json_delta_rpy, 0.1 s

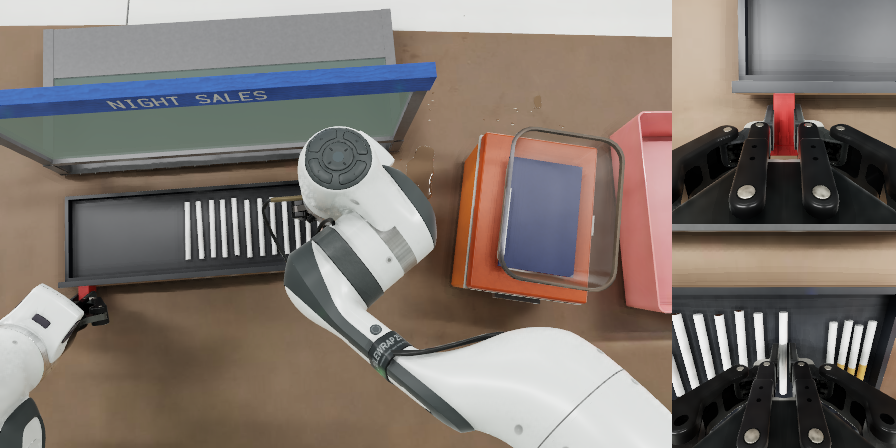R 589 5 34, 0 0 -100, 8 -100 0, 13. L 449 401 45, 34 3 -94, 8 -100 0, 18. Camera 446 18 877, 15 -2 -99, 0 -100 2

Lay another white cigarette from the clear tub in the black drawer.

{"right": {"grip": 0.24}, "left": {"grip": 0.00}}
